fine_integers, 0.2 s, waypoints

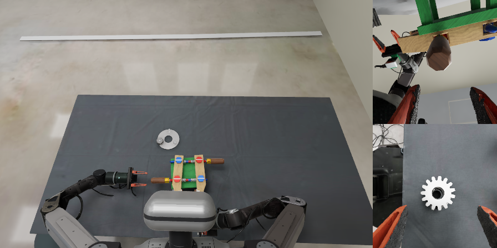R 140 -91 87, 2 51 -86, 100 -5 0, 68. L 347 205 135, -5 -100 1, 97 -4 25, 49. Camera 52 -24 1212, 50 1 -87, -1 -100 -2
14003,-9092,8737,-19694,-18814,-5345,6782,34703,20466,13487,13402,9863,-10589,4854

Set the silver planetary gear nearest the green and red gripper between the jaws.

14002,-9091,8741,-19696,-18809,-5329,6802,34529,20621,12612,13245,10066,-10593,4972
